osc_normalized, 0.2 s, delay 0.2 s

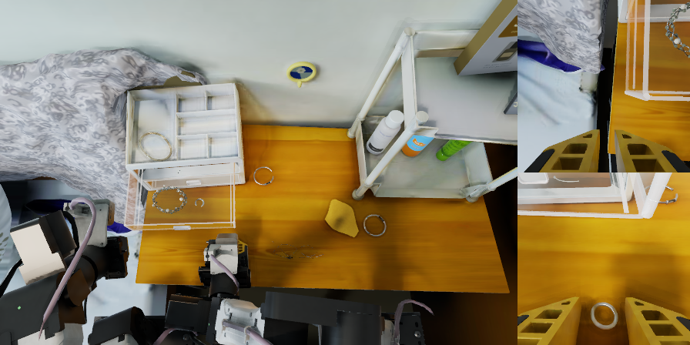R 182 63 12, 86 -1 -50, 0 -100 3, 32. L 168 270 123, 45 2 -89, 6 -100 1, 10. Camera 65 -4 776, 35 0 -94, -1 -100 0

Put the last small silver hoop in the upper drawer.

[0.000, 0.001, 0.004, 0.000, 0.000, 0.000, 0.51, 0.000, 0.000, 0.000, 0.000, 0.000, 0.000, 0.79]
